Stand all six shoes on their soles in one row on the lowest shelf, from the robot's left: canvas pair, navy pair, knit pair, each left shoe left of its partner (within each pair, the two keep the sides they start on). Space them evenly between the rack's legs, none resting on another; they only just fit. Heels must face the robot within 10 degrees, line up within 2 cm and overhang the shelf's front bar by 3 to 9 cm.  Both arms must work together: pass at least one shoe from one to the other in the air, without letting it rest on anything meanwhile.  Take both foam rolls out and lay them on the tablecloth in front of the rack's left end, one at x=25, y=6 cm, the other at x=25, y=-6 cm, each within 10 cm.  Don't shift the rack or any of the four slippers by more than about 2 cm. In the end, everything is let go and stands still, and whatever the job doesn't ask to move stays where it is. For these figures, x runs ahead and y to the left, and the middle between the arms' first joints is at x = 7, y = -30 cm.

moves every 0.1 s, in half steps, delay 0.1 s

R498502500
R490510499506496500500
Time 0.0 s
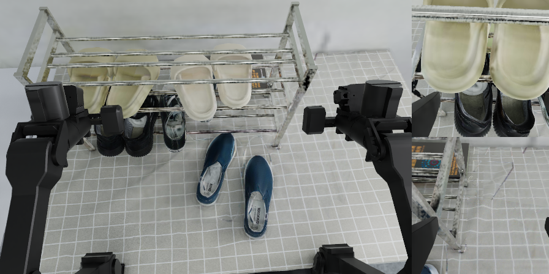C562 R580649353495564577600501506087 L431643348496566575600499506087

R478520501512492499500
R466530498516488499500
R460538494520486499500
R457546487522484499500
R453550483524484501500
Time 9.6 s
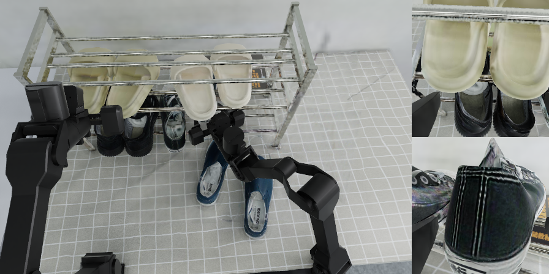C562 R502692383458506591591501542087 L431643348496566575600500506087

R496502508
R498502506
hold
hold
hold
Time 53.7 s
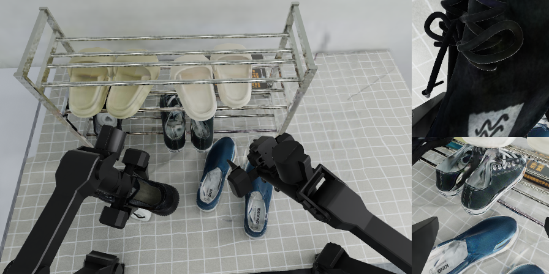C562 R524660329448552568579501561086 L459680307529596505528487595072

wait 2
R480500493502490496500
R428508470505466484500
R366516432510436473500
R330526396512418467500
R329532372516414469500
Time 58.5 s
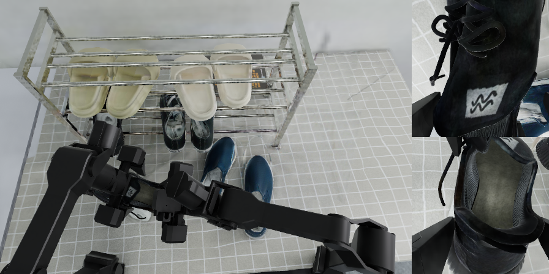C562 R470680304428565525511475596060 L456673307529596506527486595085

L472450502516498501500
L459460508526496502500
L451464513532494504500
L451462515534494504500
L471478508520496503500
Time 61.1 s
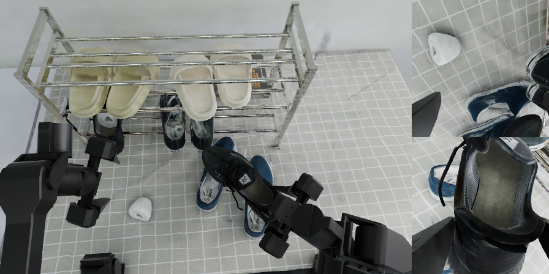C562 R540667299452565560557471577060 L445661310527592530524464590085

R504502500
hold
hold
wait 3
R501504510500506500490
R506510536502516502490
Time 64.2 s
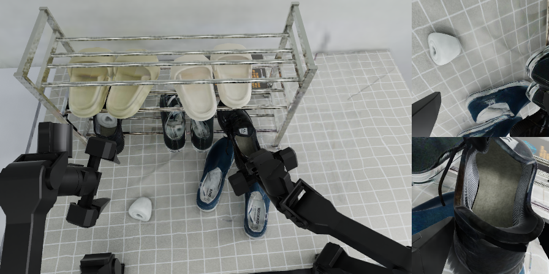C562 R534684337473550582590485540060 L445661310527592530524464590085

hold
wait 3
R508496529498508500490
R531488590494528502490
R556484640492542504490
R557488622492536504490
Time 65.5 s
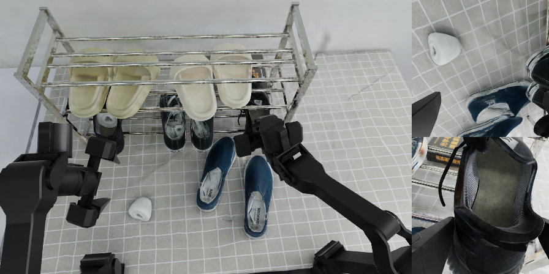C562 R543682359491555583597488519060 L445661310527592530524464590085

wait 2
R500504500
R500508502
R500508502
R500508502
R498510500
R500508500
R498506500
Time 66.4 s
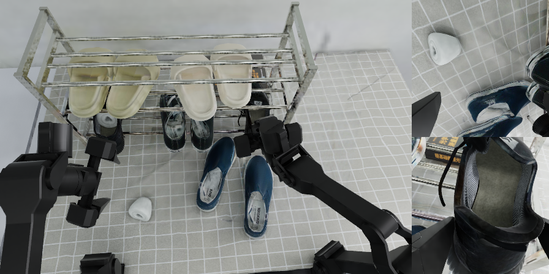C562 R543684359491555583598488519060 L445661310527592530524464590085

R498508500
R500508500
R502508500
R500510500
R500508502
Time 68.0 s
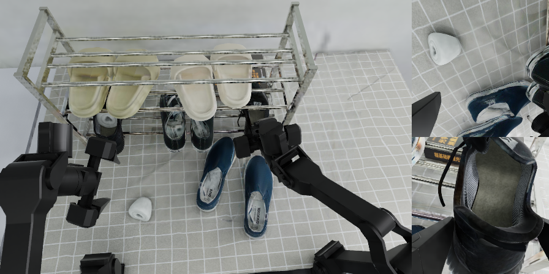C562 R543685360491553584598488518081 L445661310527592530524464590085

hold
R504486472498498500500
R507466444498494500500
R508454430500494500500
R508456430500494498500
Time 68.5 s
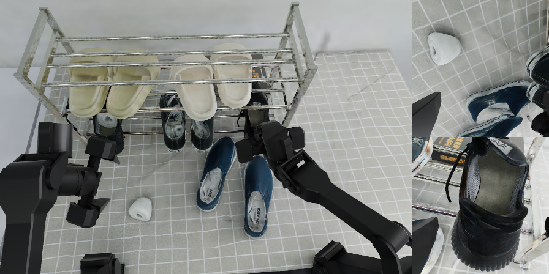C562 R544679351488553584597489521086 L445661310527592530524464590085

R529452444488494497500
R551454455474492496500
R561450460470492498500
R559454459470492496500
R534472476482496497500
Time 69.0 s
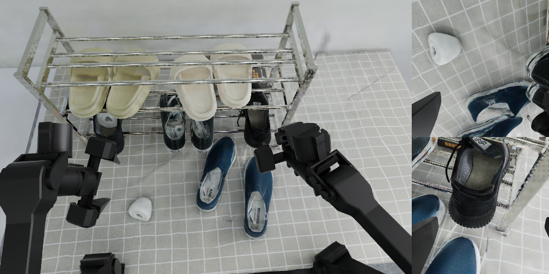C562 R555666340485567573596492528086 L445661310527592530524464590085

R510490493494498500500
R500504500
R500504500
R500504500
hold
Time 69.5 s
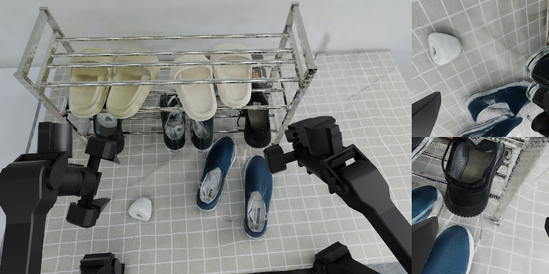C562 R557665339484569571595492529086 L445661310527592530524464590085

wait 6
L500500502502502502500
L495504510506506506500
L491510521513514511500
L486516533519522517500
L482520541523526523500
L479520547526532530500
L475520553530534534500
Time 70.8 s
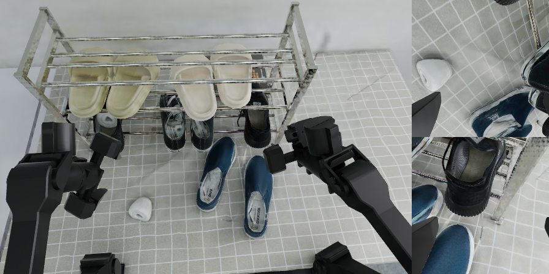C562 R557665339484569571595492529086 L442665318519589540547455577085

L475522555530536538500
L475520555530536542500
L471518552529536544500
L471518550529536546500
L471514546527532548500
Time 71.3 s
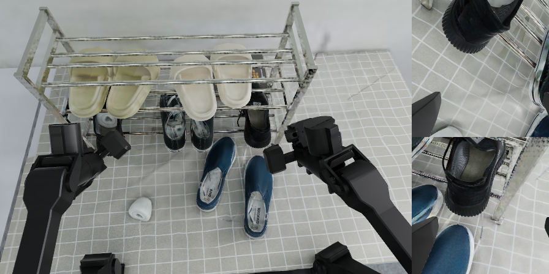C562 R557665339484569571595492529086 L435671331506581559582462544085

L475512543525530548500
L478508537521526543500
L476508531518522541500
L478504525516518537500
L485502517512514531500
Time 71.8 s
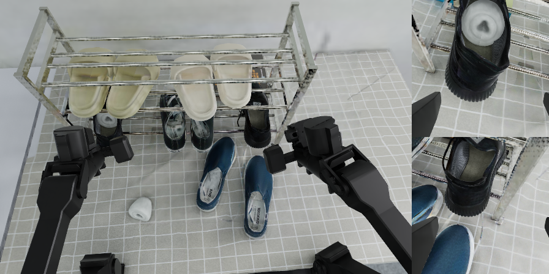C562 R557665339484569571595492529086 L429673340493569572598490519085

L489502511509510523500
L494502506505506512500
L498500504504502506500
hold
hold
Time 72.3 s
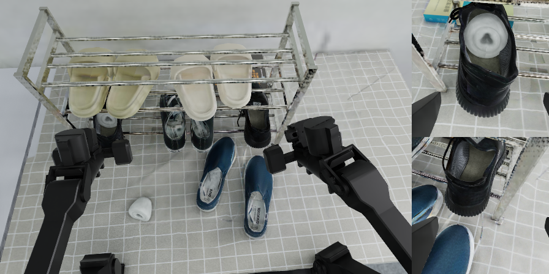C562 R557665339484569571595492529086 L428674342490564576599500513085

hold
hold
L497512516498502500500
L493540554498508500500
L487564581500510500500
L488560567500510502500
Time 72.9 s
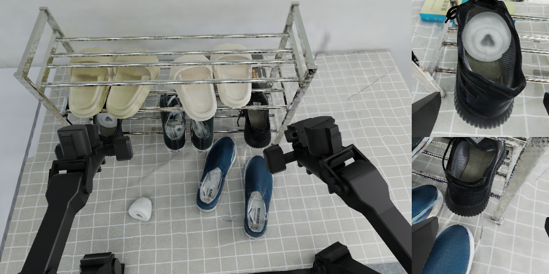C562 R557665339484569571595492529086 L426681351493565576600500510085

L494530532
L498508508
hold
hold
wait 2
L500498502502500498460
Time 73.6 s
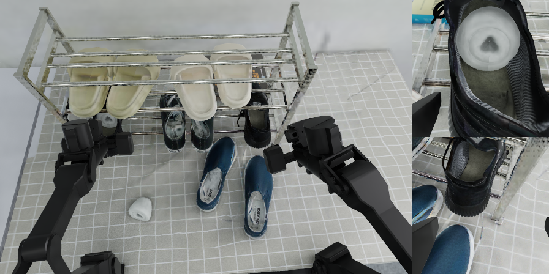C562 R557665339484569571595492529086 L425685354494565576600501508085

L500498502502500500460
L500500500500500500460
L500502498498500500460
L500488492500500500460
L503478484500500500460
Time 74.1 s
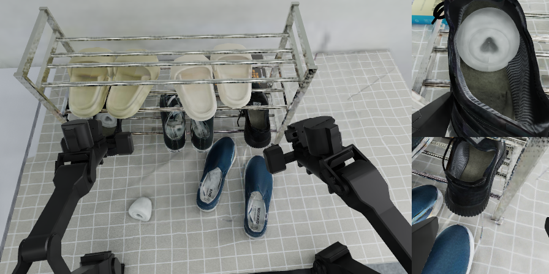C562 R557665339484569571595492529086 L425685354494565576600501508065

L501484480
L501490484
L501496486
L501498486
L501498488
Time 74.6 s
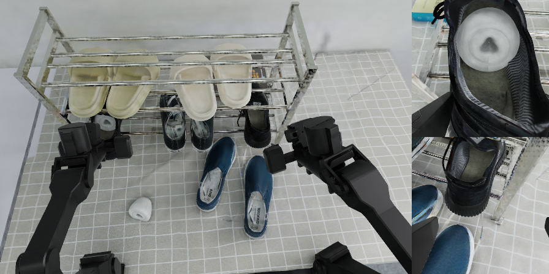C562 R557665339484569571595492529086 L426683350494566575600501508065

L501498490
L501498490
L501498490
L500498492
L500498492
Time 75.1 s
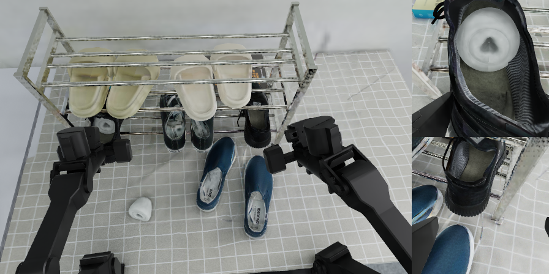C562 R557665339484569571595492529086 L426683347494566575600500508065

L500498492
L501498490
L501498490
L500498492
L500498492
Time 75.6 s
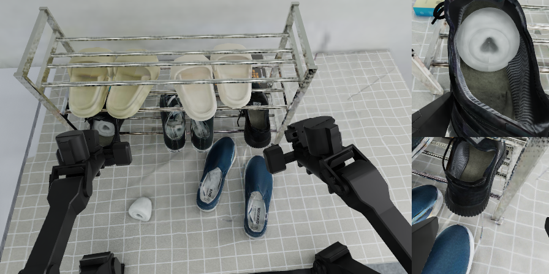C562 R557665339484569571595492529086 L426683345494566575600500508065

L500496492
L500498494
hold
hold
L502496502
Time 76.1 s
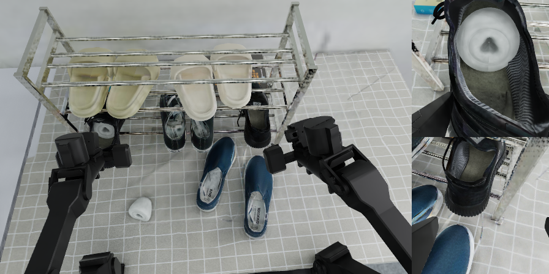C562 R557665339484569571595492529086 L426683344494566575600500508065

hold
hold
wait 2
L498496494
L498494474
L499490450500498498490
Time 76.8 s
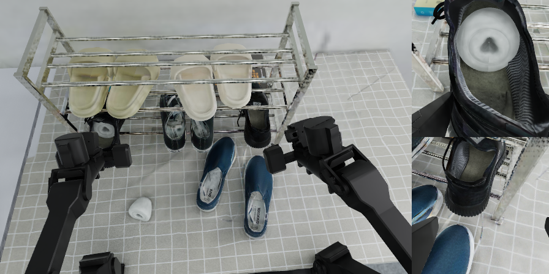C562 R557665339484569571595492529086 L426682342494565576600500508065

L498490428498496496490
L501492414496494494490
L504500404496494494490
L508510402496494496490
L510518406498494496490
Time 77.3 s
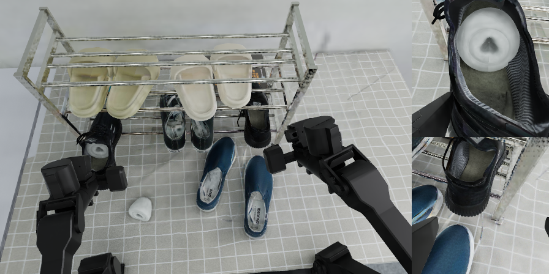C562 R557665339484569571595492529086 L426680321492567574599497513065

L511524417498496496490
L510524430498496494490
L509522448
L506514470498498498490
L503506488
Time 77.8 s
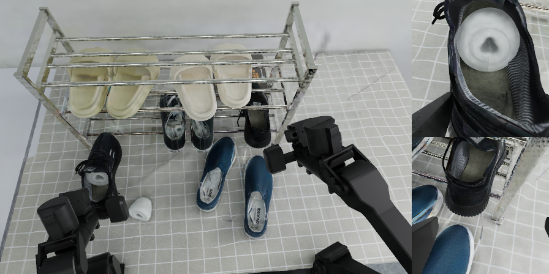C562 R557665339484569571595492529086 L428685305493567573599494516065

hold
hold
hold
hold
L487520487494488498490
L464554464482466493490
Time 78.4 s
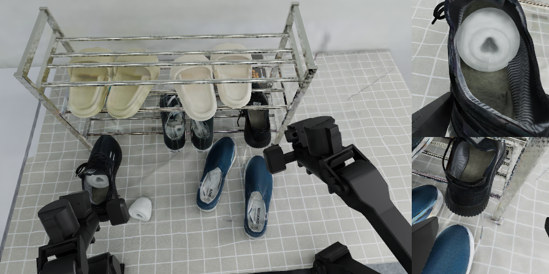C562 R557665339484569571595492529086 L428686305491568572598493518065

L461562456478462493490
L477536475488478495490
L494508494
hold
hold
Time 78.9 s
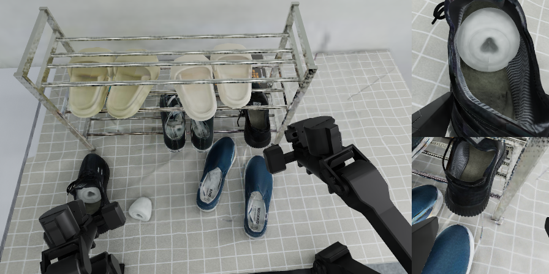C562 R557665339484569571595492529086 L422694299481575563593493536065

hold
hold
L494502504500498502490
L477506511502488504490
L457512519506478506490
L437518522508468508490
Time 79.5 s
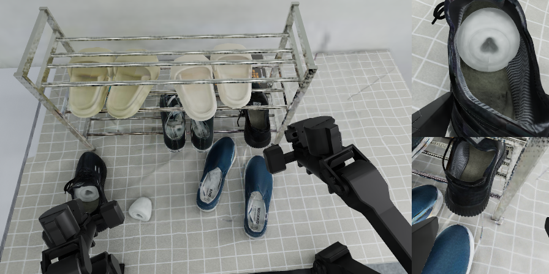C562 R557665339484569571595492529086 L418694301475572564590494542065

L429522518508466508490
L427520512510464509490
L434520504508466508490
L446516499506472508490
L466512496504482504490
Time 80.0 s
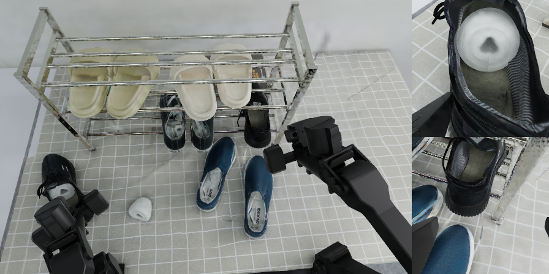C562 R557665339484569571595492529086 L402700303452567557575498566065

L486504497504492502490
hold
hold
hold
hold
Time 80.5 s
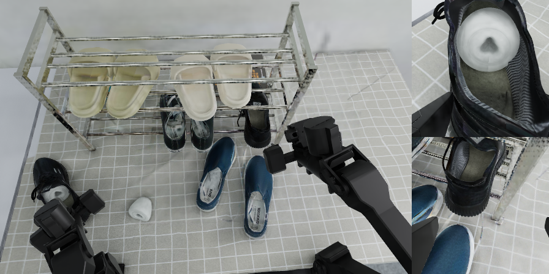C562 R557665339484569571595492529086 L401700303450566557573497568065

L500504500
L500508500
L500506502
L500506502
L498506500
L500506500
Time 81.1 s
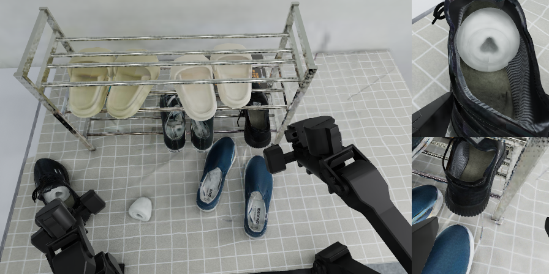C562 R557665339484569571595492529086 L401702303450566556573497568065

L500508500
L500508502
L500508500
L500508500
L500510500
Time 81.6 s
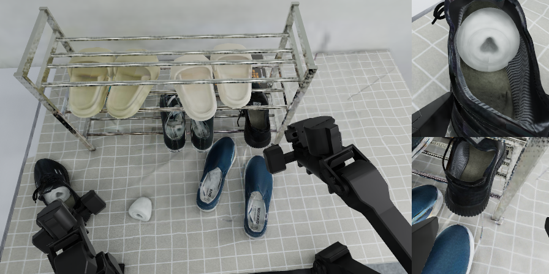C562 R557665339484569571595492529086 L400703303449565557573497568065

L502510500
L500500500
L500500500500500500490
hold
hold
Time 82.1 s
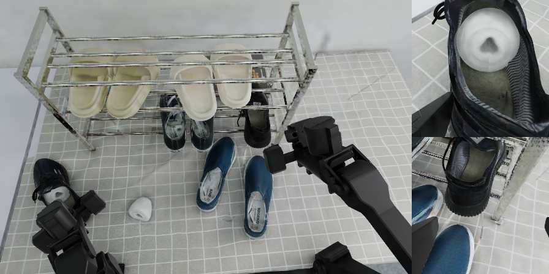C562 R557665339484569571595492529086 L400703304449564557573497568065

hold
L500504500500500500522
L500504500500500500522
L500502500500500500521
hold
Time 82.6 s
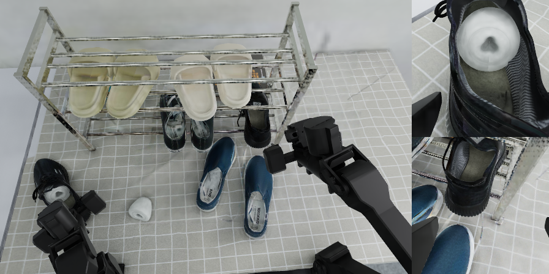C562 R557665339484569571595492529086 L400704304449564557573497568087

L492472504489502491500
L486446507477504481500
L481430509471504476500
L483434509471504476500
L490462505483502487500
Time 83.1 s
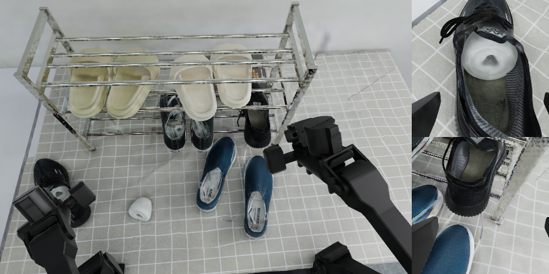C562 R557665339484569571595492529086 L397692305460580545574499568086

L496488502494502496500
hold
hold
hold
hold
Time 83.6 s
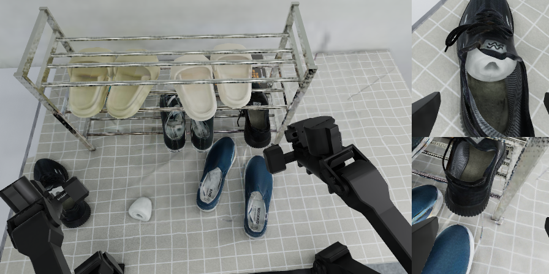C562 R557665339484569571595492529086 L396690305462582543574499567086

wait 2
L500502500500500500460
L500502500500500500460
L500504502500500500460
L498506504500502500473
L496506506500502500495
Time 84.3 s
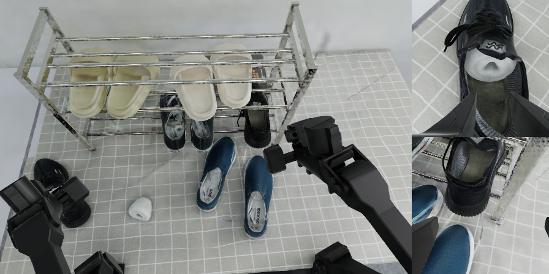C562 R557665339484569571595492529086 L396691306463582544575499567025

L496508504
L498506504
L498506504
L496506504
L496506504
